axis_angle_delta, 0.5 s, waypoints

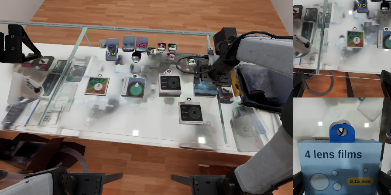R 393 -248 44, 18 -1 -98, -6 -100 0, 92. L 274 299 329, 50 2 -87, 0 -100 -2, 98. Camera 52 2 559, 46 1 -89, 2 -100 0

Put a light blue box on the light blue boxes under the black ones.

right position: 0.3 0.0 1.6; rotation: 0.08 -0.99 -0.14 2.5; gripper: 9.8
left position: 0.0 0.0 0.0
